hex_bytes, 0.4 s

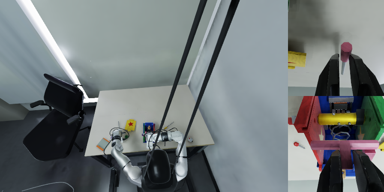R 28 955 381, 0 89 46, -100 0 1, 12. L -254 1056 453, -12 85 51, -97 0 -22, 10. Camera 1094, -1 76 65, 100 2 0

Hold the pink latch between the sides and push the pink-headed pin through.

8017FD801803808804FFF7B07FD783800800800FFF
